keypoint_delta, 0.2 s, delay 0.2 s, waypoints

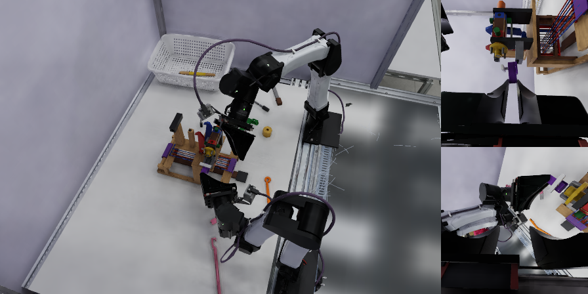R 44 798 537, -35 62 -70, -21 68 71, 64. L -55 907 514, -20 0 98, 1 100 0, 16. Camera 1074, -1 82 57, 100 1 0

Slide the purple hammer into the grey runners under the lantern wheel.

R506516489501515505511516519 L499500500500484500501516500
